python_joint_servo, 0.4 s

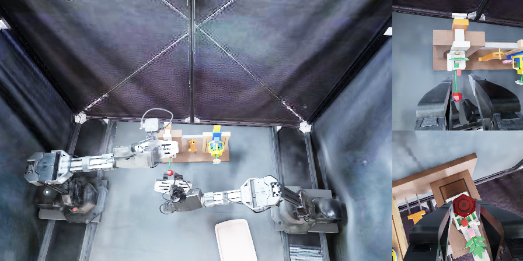R joints 5 34 -12 126 -64 124, 112 84 116, 71 27 -65, -6 95 32, 26. L joints 8 0 -2 35 85 -92, 170 106 298, 58 -4 -81, 11 -98 13, 20. Camera -240 -37 1267, 44 1 -90, 4 -100 1
right.servo_j([0.079, 0.592, -0.209, 2.194, -1.117, 2.157])
right.gripper.move(0.026)
left.servo_j([0.135, -0.009, -0.038, 0.609, 1.491, -1.612])
left.gripper.move(0.020)

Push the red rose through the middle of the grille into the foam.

right.servo_j([0.079, 0.597, -0.211, 2.195, -1.119, 2.158])
right.gripper.move(0.000)
left.gripper.move(0.019)
